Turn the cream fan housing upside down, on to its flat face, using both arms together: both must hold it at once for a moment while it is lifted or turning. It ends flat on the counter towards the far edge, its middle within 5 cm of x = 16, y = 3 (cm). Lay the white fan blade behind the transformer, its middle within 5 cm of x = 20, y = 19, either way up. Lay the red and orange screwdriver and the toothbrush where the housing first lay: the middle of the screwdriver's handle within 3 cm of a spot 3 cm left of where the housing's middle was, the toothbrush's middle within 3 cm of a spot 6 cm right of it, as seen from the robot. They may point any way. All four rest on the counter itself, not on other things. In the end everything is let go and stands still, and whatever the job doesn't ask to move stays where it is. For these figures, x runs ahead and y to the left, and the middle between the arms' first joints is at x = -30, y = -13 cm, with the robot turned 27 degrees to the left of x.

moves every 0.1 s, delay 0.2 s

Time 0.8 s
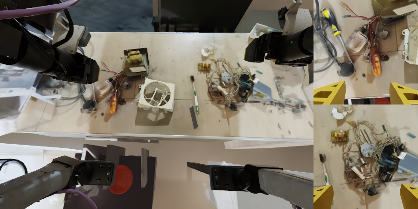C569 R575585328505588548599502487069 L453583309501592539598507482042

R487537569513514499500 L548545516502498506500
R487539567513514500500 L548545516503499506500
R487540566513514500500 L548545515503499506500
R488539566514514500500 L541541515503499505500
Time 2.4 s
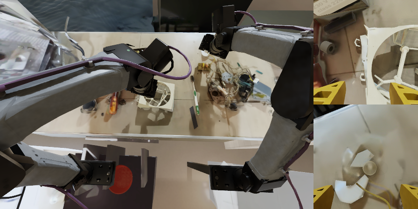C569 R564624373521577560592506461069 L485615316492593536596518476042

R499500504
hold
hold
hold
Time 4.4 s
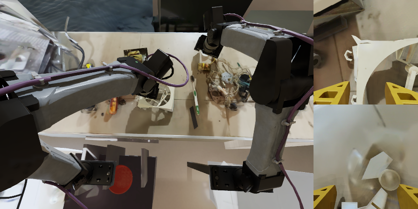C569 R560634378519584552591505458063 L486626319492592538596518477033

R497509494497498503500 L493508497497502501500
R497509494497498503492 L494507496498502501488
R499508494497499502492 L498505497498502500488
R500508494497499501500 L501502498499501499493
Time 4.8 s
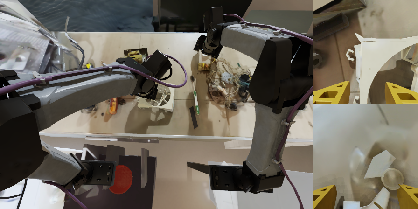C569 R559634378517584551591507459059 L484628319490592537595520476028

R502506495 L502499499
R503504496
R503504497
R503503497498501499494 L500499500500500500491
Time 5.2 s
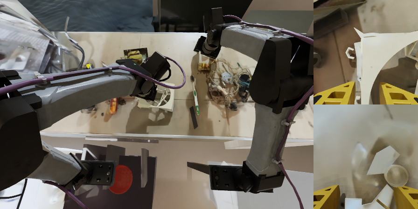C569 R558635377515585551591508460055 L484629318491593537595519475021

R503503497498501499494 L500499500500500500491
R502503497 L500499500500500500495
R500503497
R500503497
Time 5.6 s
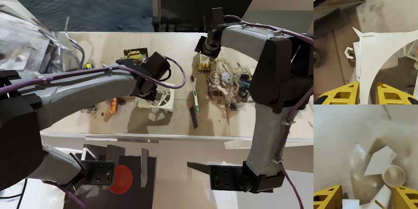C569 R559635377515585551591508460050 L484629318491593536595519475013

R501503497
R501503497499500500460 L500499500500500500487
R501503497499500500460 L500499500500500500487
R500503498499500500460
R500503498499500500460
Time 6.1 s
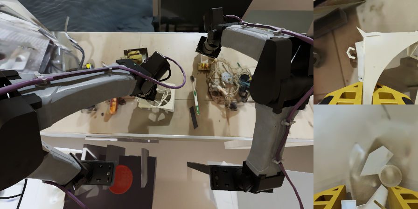C569 R559635377516585550591507460041 L484629318491593536595519475005

R500503498499500500460
R500499497 L500495499
R500495497 L500490499
R499488496 L501480497
R499480495 L501469496
R499472495 L502459496
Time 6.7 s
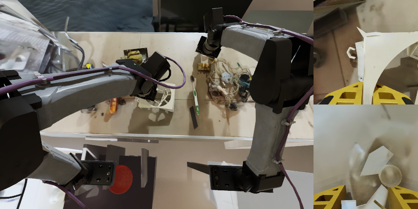C569 R559635377516585550591507460041 L484629318491593536595519475005

R498465494 L503452497502499498496
R498462494 L503457498503499498496
R498458496 L502465496
R497459500503500500490 L501477495
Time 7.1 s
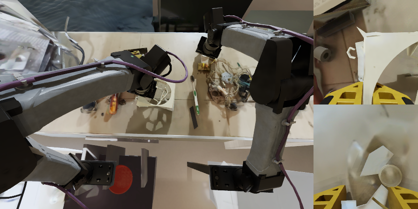C569 R559635376516587547591505459041 L484619318491593536595519475005

R497459504505500501490 L501483495
R496459506506500501490 L503484498
R497459508507500501490 L504484500503499498496
R496459508508500501490 L505484501503499497496
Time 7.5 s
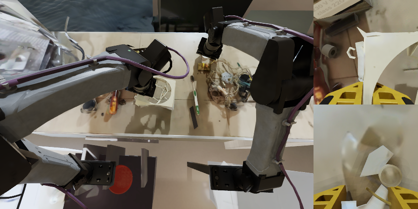C569 R560635374517588544591503459041 L483618317489593534594520474005

R496459509508500501490 L506483501503499497496
R496461510509500501490 L505485501503499497496
R497463513510500502490 L503490501502499498496
R498471513509500501490 L500496500
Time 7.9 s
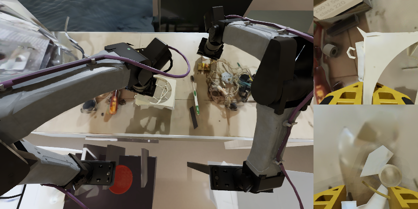C569 R560632372517589542591502459041 L484614317491593536595519474005

R499484509506500501490
R499498506
R500506503
R500506502
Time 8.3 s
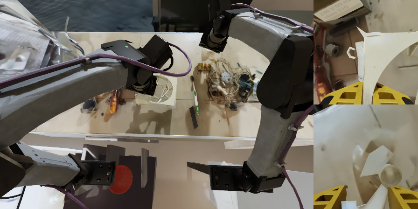C569 R559623375516586549591506459041 L484613316491593536595518475005

R500506502
R500507501
R500507500
R500508498
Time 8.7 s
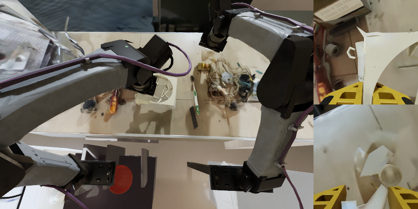C569 R559623376516585550591507459041 L484613316491593536595518475005

R500508498
R500509497
R501508497
R501508497 L501501501500500497496
R500508497 L502500501500500494496
R500507498 L504498501498499485496
R500506498 L507496500497499478496
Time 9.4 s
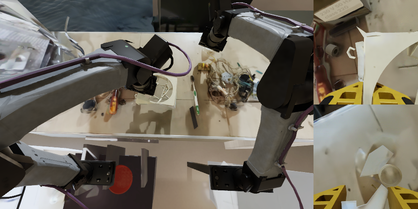C569 R559623376515585551591508459041 L484613316492593536595518475005

R495504499499497500490 L508493500496498468496
R489502500500494500490 L512491499496499462496
R473498502501487500490 L517490499496499458496
R458493504503480500490 L522489499496500455496
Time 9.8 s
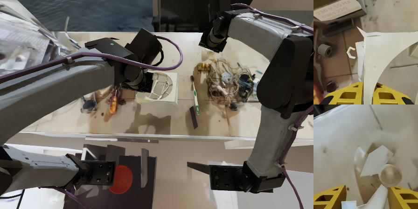C569 R559624375516585550591507460041 L483611317511594533598496479005

R437488506505471501490 L526487500496500453496
R424484507507465501490 L527485500496501452496
R417483508508461501490 L529481501497501451496
R416483510510459502490 L529477502498501450496
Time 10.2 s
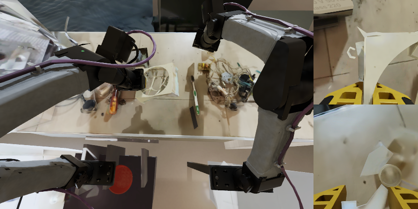C569 R546623376505584554597508479041 L485611317543585530590459487005

R417485514511459502490 L528473502499502450496
R419488517511459503490 L527470502501502449496
R424493518511459503490 L526467502502502449496
R429498517511459503490 L524465502503502450496
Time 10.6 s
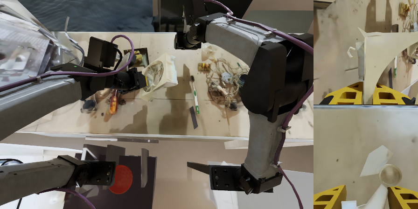C569 R522622378483581557598509516041 L489610318572563529566425497005

R440503515510464502490 L521465502503502454496
R448507514509468502490 L518469502503503458496
R460510510507476502490 L513472499504503466496
R469512506505482502490 L509473497506504472496
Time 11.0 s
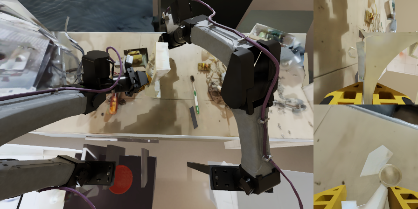C569 R505626383464576553588508548041 L495607319589531533532405503005

R478511501503488502490 L505474495508504481496
R483507501504491502490 L502478493508504487496
R485500502505493503490 L500484491507504492496
R486497503505494503490 L499493490505504496496
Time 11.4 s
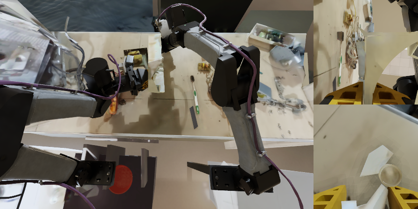C569 R501634384459577549582508556041 L497602321593512534512401502005

R487499500503494503490 L499499489504504498496
R488500499502495502490 L499501489503504498496
R489501498501495502490 L499500491503504498496
R489501498501495502490 L500499496503503499496
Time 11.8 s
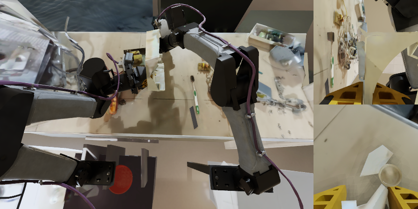C569 R500633385457575551582507557041 L497600320594509533509400501005

R489501498501495502516 L500498499503501499496
R490500498501496501516
R492498499501497501515
R495496501 L499502501
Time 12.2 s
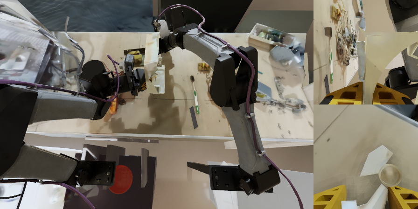C569 R498634384456574550580508559055 L497599319595506530508400497005

R499495502 L499502501
R501494504 L499502501
R501494504
R501495503
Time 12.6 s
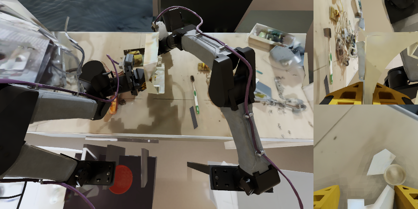C569 R497634384454574549579508561056 L497600319595506531507400497005

R503494501
R504493498
R508483493499501501500
R512472488
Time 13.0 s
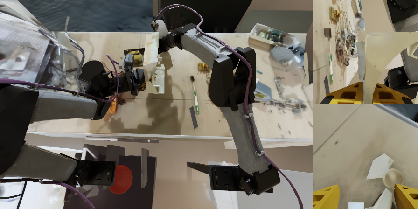C569 R496633384454573550579508561056 L497600319595506531507400497005

R519456478496502505500
R523433472496504510500
R529419465493506516500
R534413461491509520500
R535418455489510523500
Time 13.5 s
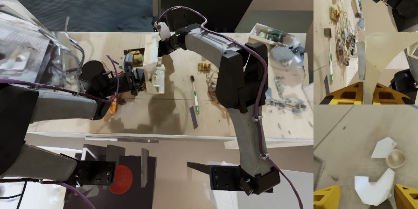C569 R501627376451575544578516560056 L497600319595506531507400497005

R533428449486510525500
R529437443483509525500
R525440441483509526500
R523440438482509526482
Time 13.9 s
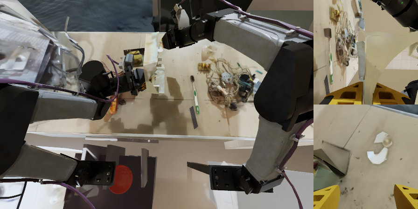C569 R512606364440568542578538549056 L497600319595506531507400497005

R521440435482508526482
R517439433482508526490
R514443429480508526500
R507447427479508526500
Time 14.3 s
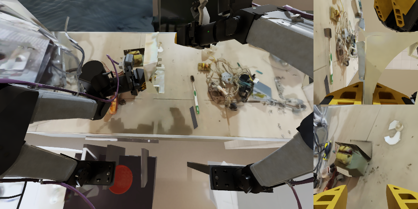C569 R519589348428558539570562536038 L497600319595506531507400497005

R501449427478508526500
R491453430478508526500
R483455433478508526500
R476461443480507523500
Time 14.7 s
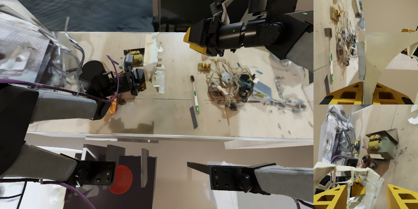C569 R521573329419545538555582519038 L497600319595507531508400498005

R471465451483506521500
R477474467486506517500
R485484478489507513500
R496491490493508508500
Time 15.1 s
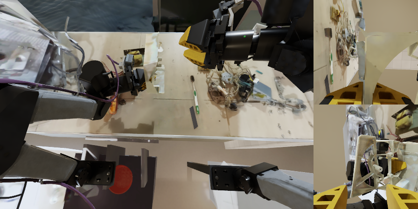C569 R511563313412534533537593504038 L497600319595507531508400498005

R502495495496507504500
R505495496499506502500
R506496496500505501500
R506496495501505500500
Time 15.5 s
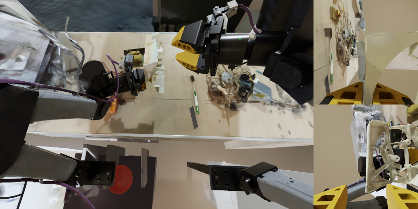C569 R508561312411531533532595496038 L497600319595507531508400497005

R506496495501505500500
R505497495502504500500
R503499497
R501502500
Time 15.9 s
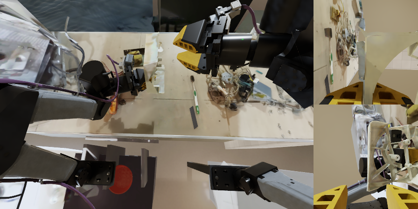C569 R510560311412530536531595496038 L497600319595507531508400497005

R500503501
R500502501
R499502500
hold
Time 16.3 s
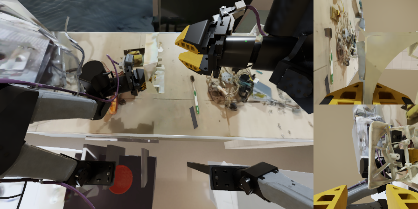C569 R510560311412530538531595496038 L497600319595507531508400497005

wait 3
R497502502499499500500
R494502504498499500500
R487503507497498500500
R481505511496498500500
R475504516496498500500
R472499519498499501500
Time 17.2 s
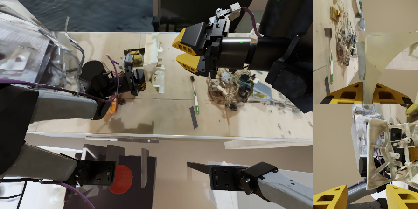C569 R507563311412532534532594493038 L497600319595507531508400497005

R472496519
R474497517501500502500
R479498515
R483497515502502502500
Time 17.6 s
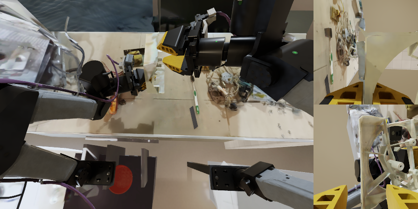C569 R498567314411535530533594490038 L497600319595507531508400497005

R489495513503502502500
R492493511503502502500
R495493510502501501485
R496494508502501501485
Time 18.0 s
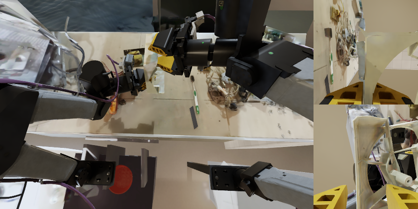C569 R495569316411534531532594490038 L497600319595507531508400497005

R496495507501501501492
R497494507
R497494507
R497495506
